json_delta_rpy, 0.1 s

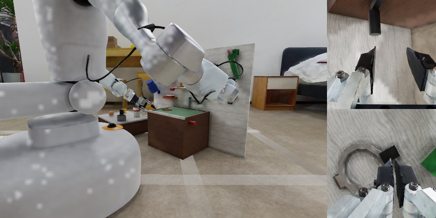R 651 -261 397, 91 42 0, 21 -45 87, 3. L 532 237 193, 73 -40 -56, -61 0 -79, 36. Camera -212 -768 448, 62 76 -18, 77 -63 0

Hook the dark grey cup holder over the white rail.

{"right": {"position": {"x": -10.3, "y": -4.5, "z": 0.6}}, "left": {"position": {"x": -10.2, "y": 9.2, "z": -1.0}, "rotation": {"roll": 2.4, "pitch": 2.1, "yaw": -0.7}, "grip": 0.46}}
